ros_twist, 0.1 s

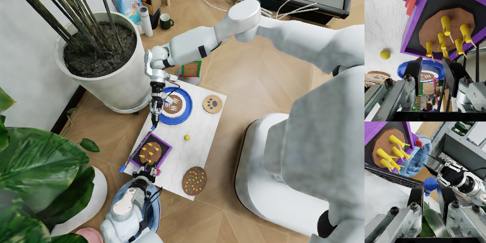R 533 61 408, -23 91 -36, -59 16 79, 17. L 497 217 351, 11 -56 -82, 99 17 2, 27. Camera 357 189 1068, 10 -27 -96, -94 -33 0

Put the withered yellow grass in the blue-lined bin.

right_twist: {linear: {x: 0.000, y: 0.000, z: 0.000}, angular: {x: 0.00, y: 0.00, z: 0.00}}
right_gripper: {position: 0.000}
left_twist: {linear: {x: 0.022, y: -0.006, z: -0.028}, angular: {x: -0.02, y: 0.05, z: 0.16}}
left_gripper: {position: 0.028}
